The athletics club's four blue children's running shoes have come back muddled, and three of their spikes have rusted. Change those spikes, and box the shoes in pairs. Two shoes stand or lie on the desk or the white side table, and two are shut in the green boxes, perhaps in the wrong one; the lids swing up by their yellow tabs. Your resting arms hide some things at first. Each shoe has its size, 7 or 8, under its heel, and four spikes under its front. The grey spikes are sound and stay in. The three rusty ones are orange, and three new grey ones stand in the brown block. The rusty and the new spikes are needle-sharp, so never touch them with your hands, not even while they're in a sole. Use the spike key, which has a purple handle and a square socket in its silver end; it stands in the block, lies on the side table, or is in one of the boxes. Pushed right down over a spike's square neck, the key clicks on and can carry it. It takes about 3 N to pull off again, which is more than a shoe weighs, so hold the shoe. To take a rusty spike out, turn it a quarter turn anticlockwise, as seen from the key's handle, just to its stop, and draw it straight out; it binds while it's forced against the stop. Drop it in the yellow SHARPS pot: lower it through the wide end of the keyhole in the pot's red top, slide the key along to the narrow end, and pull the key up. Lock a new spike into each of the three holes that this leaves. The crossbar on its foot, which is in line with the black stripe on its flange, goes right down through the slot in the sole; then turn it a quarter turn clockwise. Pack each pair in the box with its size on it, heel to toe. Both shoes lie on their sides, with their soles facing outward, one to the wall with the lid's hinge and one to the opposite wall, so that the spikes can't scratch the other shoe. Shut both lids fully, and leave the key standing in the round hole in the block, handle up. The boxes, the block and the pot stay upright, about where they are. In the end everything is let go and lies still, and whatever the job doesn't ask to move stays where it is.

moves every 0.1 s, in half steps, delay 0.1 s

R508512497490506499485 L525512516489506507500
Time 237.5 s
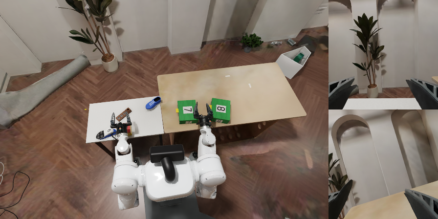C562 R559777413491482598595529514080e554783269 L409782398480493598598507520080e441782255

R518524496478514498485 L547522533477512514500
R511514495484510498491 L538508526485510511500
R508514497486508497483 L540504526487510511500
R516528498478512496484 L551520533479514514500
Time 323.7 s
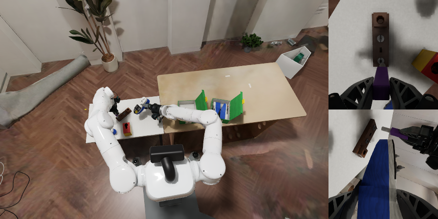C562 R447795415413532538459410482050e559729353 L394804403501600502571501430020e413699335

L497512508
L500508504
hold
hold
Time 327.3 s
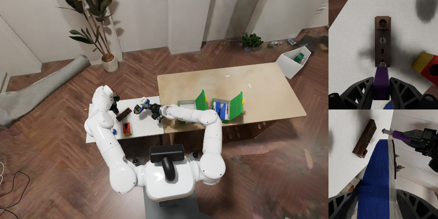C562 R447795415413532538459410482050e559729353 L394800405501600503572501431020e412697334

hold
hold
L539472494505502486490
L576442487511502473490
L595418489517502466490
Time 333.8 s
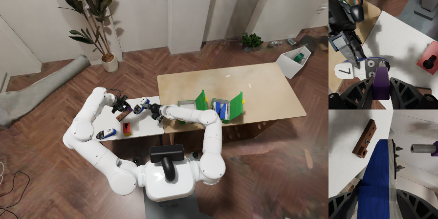C562 R447795416413532539459410482050e560729353 L427773400541589517434542438020e398682315

hold
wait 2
R530502501497506492490
R560504500496512482490
R560500502496510483490
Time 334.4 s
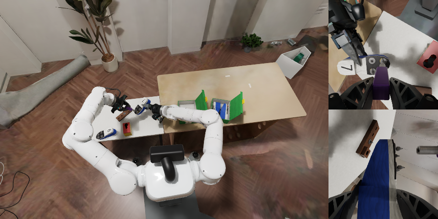C562 R453796416417538542453413486050e563727353 L427773400542589517434543438020e398682314

R558496500496510483490
R566500498496512480490
R558498500498510484490
R558498500496510483490
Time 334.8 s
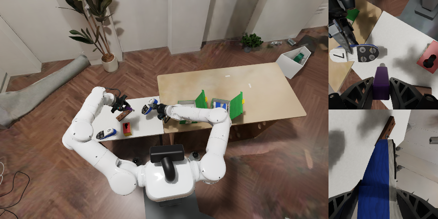C562 R465796415426549546441419492050e572720351 L427773400542589517434543438020e398682314

R568502499494512479490
R558498502498510484490e536484485
R556498499498510484490e534488485
R564500498496512482490
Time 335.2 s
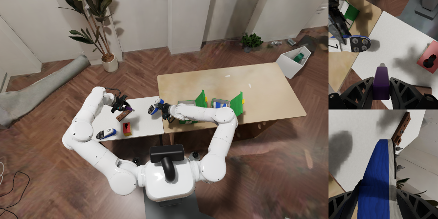C562 R477798415437560550431428500050e578715349 L427773400542589517434543438020e398682314

R556498499498510484490
R558498502498510484490
R568502499494512479490
R560500500496512483490
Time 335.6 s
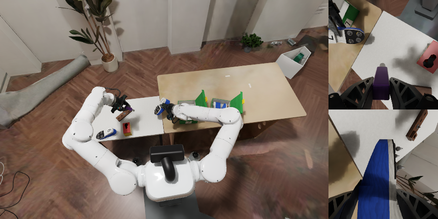C562 R491798415450569552422438508050e583712347 L427773400542589517434543438020e398682314

R526496501478534516490
R506500499460560542490
R500500500455572554490
R498502498455570554490e524568480
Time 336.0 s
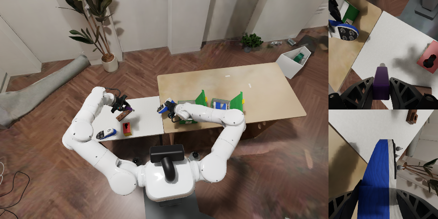C562 R494797415454571553448430548050e587716344 L427773400542589517434543438020e398682314

R496502496453570554490e522572478
R496502498452572556490
R496500498454570556490
R498502496455570554490
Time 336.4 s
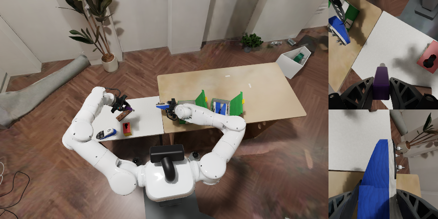C562 R494797415454571553510444582050e590728340 L427773400542589517434543438020e398682314

R498502498453570554490
R494502497452570556490
R494502497454570556490
R496504498454570556490
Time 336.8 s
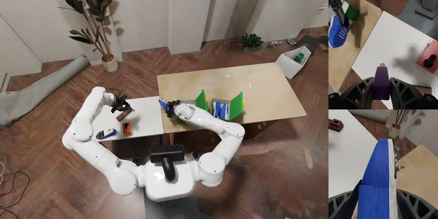C562 R495797416454571553567488574050e590741335 L427773400542589517434543438020e398682314

R494502495452570556490
R492500497452570556490
R522500496474546524490e488544475
R557504493491522493490e506518480
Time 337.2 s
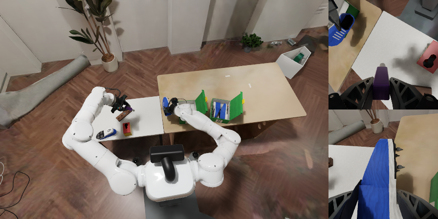C562 R496798415456572553589527538050e587751330 L427773400542589517434543438020e398682314

R549500495497510488490
R553500497495510485490
R560502498496512482490
R556496503498510484490
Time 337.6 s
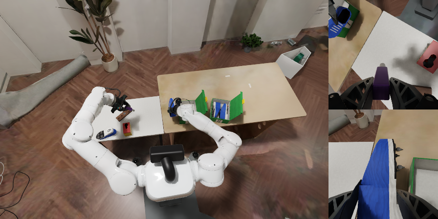C562 R510800414471579554595517526050e589752328 L427773400542589517434543438020e398682314

R554496501497510486490
R564498500498512482490
R556498501498510484490
R554498501496510483490
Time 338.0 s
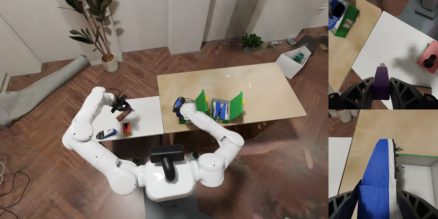C562 R520800414484583554598507519050e591751328 L427773400542589517434543438020e398682314

R558500500496510483490
R556500501498510484490
R532502501499506492490
R524502500499504494490e509478507
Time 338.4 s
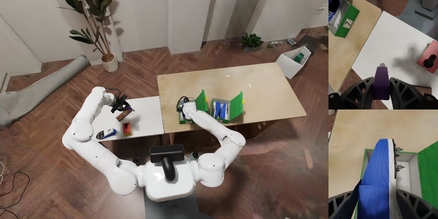C562 R531800414497585552599496512050e593748328 L427773400542589517434543438020e398682314

R530502499497504492490e511474507
R534498503499506490490
R524498502499506494490
R516502502498504496490
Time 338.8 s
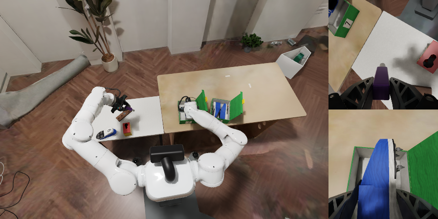C562 R537800414504586551599491509050e594745329 L427773400542589517434543438020e398682314

R516502502500502496490
R516502502500502496490e507478507
R518500500499504494490e507476509
R516498502499504494490
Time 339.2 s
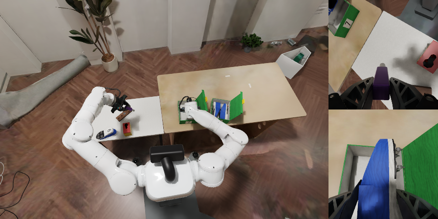C562 R540800413507586550599487507050e595744329 L427773400542589517434543438020e398682314

R510498503
hold
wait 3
R502524502
R502550502502498502490
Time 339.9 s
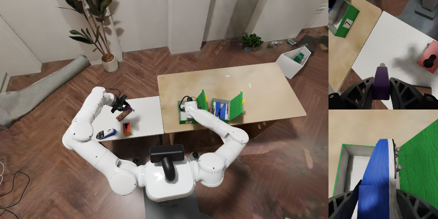C562 R541801414509586550599486506050e595743330 L427773400542589517434543438020e398682314

R502566498
R503566494
R504562496
R500562496
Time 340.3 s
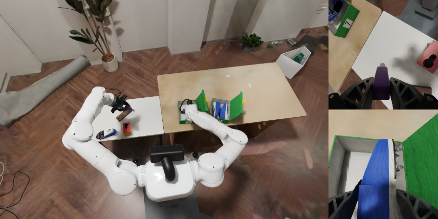C562 R542813415508586551599487507050e594746328 L427773400542589517434543438020e398682314

R504548496
R506532497
R510520499
R512520497
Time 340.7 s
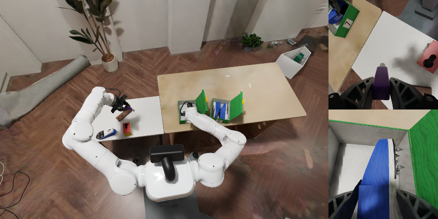C562 R543820414508586550599487507050e594747327 L427773400542589517434543438020e398682314

R510512497500502500514
R506506499500502500506
R502500498
R500500496
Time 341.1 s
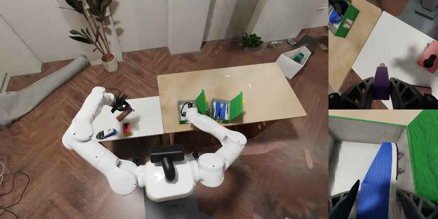C562 R544821414508586551599487506056e594747327 L427773400542589517434543438020e398682314

R497484488
R496472480
R494454481
R496446483
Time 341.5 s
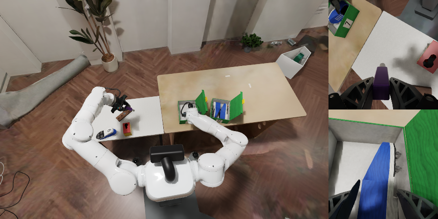C562 R544816411509586550599487506056e596746326 L427773400542589517434543438020e398682314

R495432489
R495428489
R496452496
R496484500
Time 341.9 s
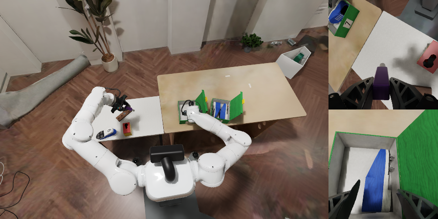C562 R544805409508586550599487506056e598743326 L427773400542589517434543438020e398682314

hold
R498502496
R498502496
R498502496
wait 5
R494500503500498500500e498500504
R479496512504496500500e493498509
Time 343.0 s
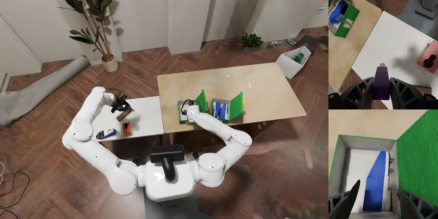C562 R543804409508586550599487507056e598742326 L427773400542589517434543438020e398682314

R455488526512490505500e488494519
R430478539519484508500e483490527
R411470546523480508500e477486534
R387460549527474509500e468482543
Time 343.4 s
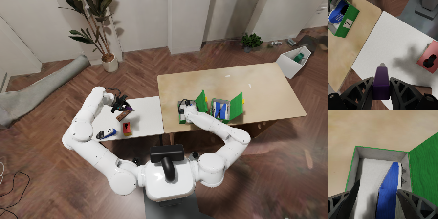C562 R533801414500581558599490514056e596741329 L427773400542589517434543438020e398682314

R370448552531466507500e463474549
R353438546537458508500e461464550
R340428537542450506500e457454552
R333426518542440500500e455444552
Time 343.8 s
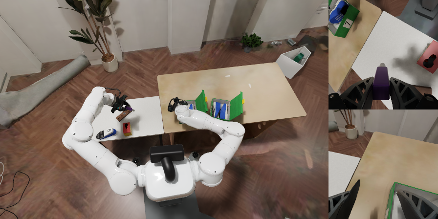C562 R501789424474562574591489541056e588734339 L427773400542589517434543438020e398682314

R331426498545432494500e451436550
R336436472545426488500e449426545
R351454445544420480500e448418539
R377476426543416472500e447410531
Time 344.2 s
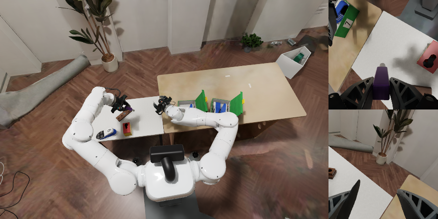C562 R467777418438542566557467575056e579720348 L427773400542589517434543438020e398682314

R414506415540416462500e448406523
R458536414537416449500e448402513
R510558423534420441500e451400503
R564572444531426433500e454400496
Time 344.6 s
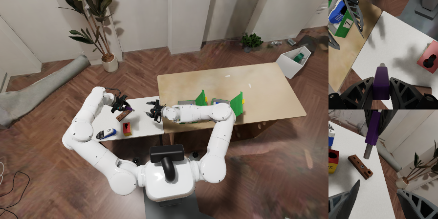C562 R456781401421549537501441581056e570705351 L427773400542589517434543438020e398682314

R612576467527432426500e455404486
R651566495524442422500e458410480
R681546520522452422500e462416474
R693520537517462425500e467424471
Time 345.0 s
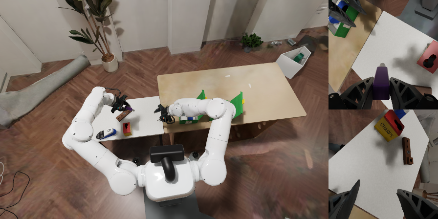C562 R480797393444582514436447556056e562687349 L427773400542589517434543438020e398682314

R693496545515472431500e471434469
R678476547514480439500e475444471
R651466543511486449500e480456474
R611466533510490463500e486468481
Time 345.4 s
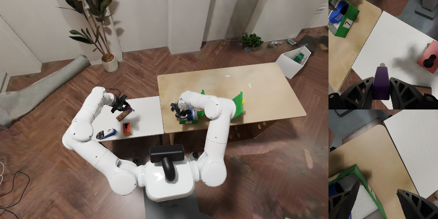C562 R517797400484598514409480537056e556675344 L427773400542589517434543438020e398682314

R564474522506494476500e491480487
R527486509503498490500e495492493
R504494504
R502496502
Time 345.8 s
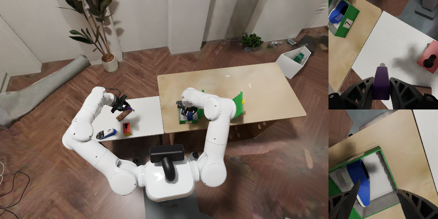C562 R528793403497598517406491534056e555671341 L427773400542589517434543438020e398682314

hold
hold
R518500478
R537504453
R548504440500498498500
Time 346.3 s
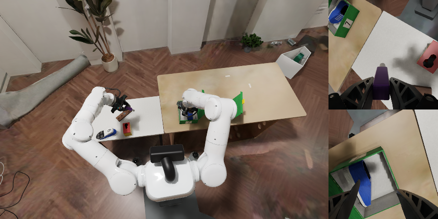C562 R530793400497598518406491533056e556670340 L427773400542589517434543438020e398682314

R528500463
R530500463
R540502456
R552506443500498500500
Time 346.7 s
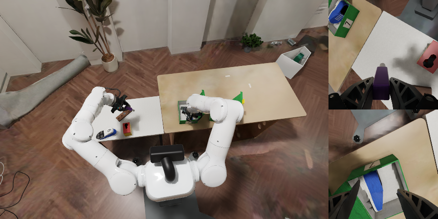C562 R539794390497598518406492532056e562666335 L427773400542589517434543438020e398682314

R532502465
R535502467502500500500
R548504464
R559508451500498498500
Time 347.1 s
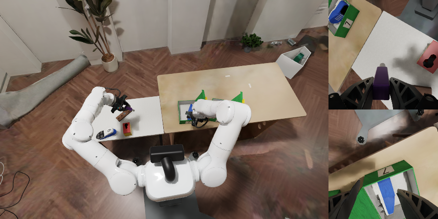C562 R547795382497598519405491530056e567663331 L427773400542589517434543438020e398682314

R535504471
R539504476502500500505
R555506475504498500505
R570510467502500498500
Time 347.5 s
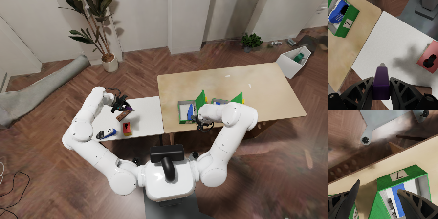C562 R556797376498598520404492528060e572662327 L427773400542589517434543438020e398682314

R542504480
R545504494500500498500
R560508504502496498500
R578510506502498498500
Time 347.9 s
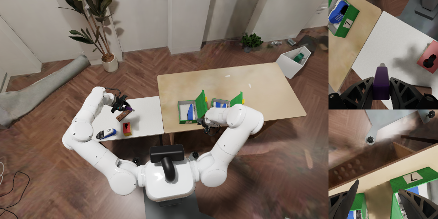C562 R567798374499598521404493526060e576662325 L427773400542589517434543438020e398682314

R572510519502498498506
R567510537504498498506
R564512544
R542508526
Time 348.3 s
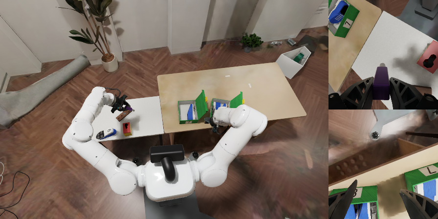C562 R580800379498597523403493524066e580665326 L427773400542589517434543438020e398682314

R535506536502498498500
R535508550
R546508563502498498500
R528506539
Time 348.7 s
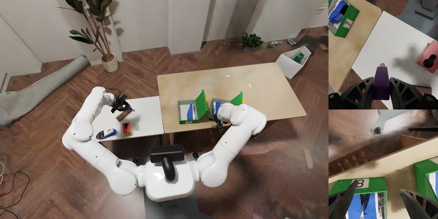C562 R587801388499597524403494522066e582670329 L427773400542589517434543438020e398682314

R524506543502498498500
R525508555
R535508570502498498500
R522506544
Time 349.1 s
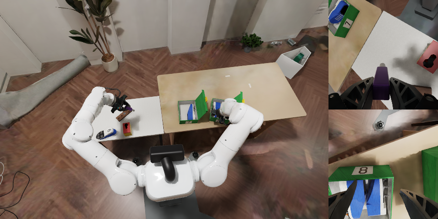C562 R592802398499597524402494521066e582675333 L427773400542589517434543438020e398682314

R520506544
R520506558502498498500
R523506569
R516506546
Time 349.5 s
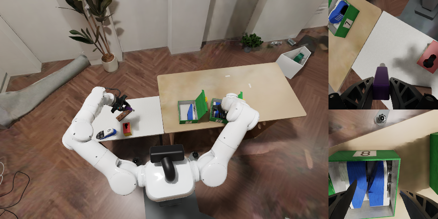C562 R596803408500597526402495520066e582681338 L427773400542589517434543438020e398682314

R510504539
R508502537
R508502537
R507502531
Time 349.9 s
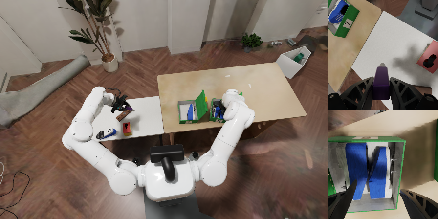C562 R598804415500597526402495520066e581687342 L427773400542589517434543438020e398682314

R506502525500498500500
R502502520
R504502517
R502500516
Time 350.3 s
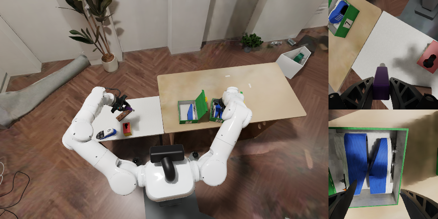C562 R599804419500597525402495519066e580690344 L427773400542589517434543438020e398682314

R504500517
R502502518
R501502510
R499500506
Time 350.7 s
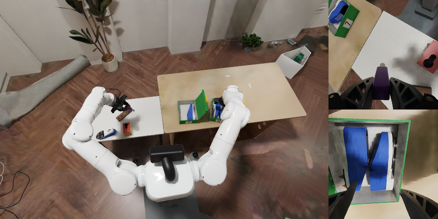C562 R600804422500597526402495519066e579693345 L427773400542589517434543438020e398682314

hold
hold
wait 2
R498508502502500498491
R498516504502500498491
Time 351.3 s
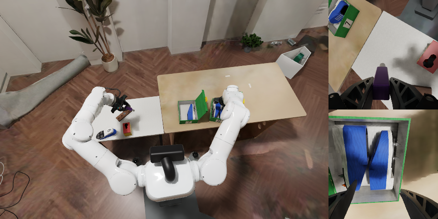C562 R600804423501596527402496519063e579694345 L427773400542589517434543438020e398682314

R493542505500500500494
R495560512502502500500
R497562512
R501552510
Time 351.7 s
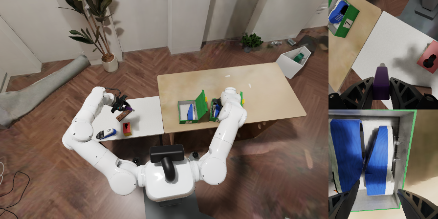C562 R599814424501596527402495519057e578700347 L427773400542589517434543438020e398682314

R501534510
R502524504
R500518504
R500518504
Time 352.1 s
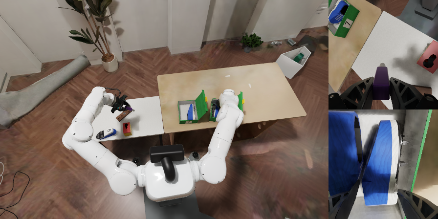C562 R600819426501596528402495519057e577706349 L427773400542589517434543438020e398682314

R500514500498500500460
R499512494498500500460
R501506494498500500460
R501506494498500500460
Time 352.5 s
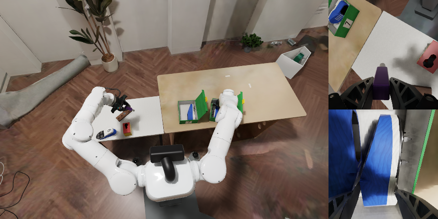C562 R600820427501596528402495519050e577708349 L427773400542589517434543438020e398682314

R501506494498500500460
R499486490
R500464484
R501438494
